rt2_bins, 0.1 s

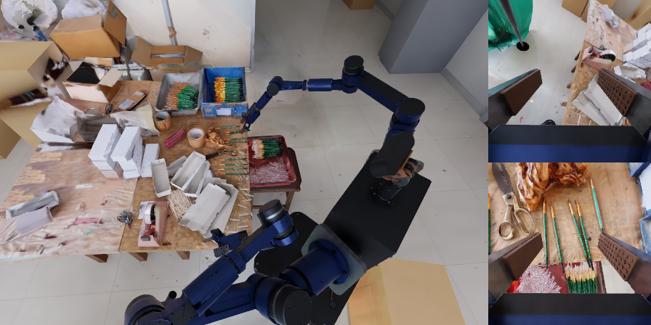R 721 -212 69, 40 32 -86, 63 -78 0, 75. L 278 435 243, 58 44 -69, 80 -48 36, 75. Camera 23 523 1077, 41 -44 -80, -74 -67 -1

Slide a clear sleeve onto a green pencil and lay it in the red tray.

0 128 128 128 128 128 128 1 130 124 128 122 128 133 0
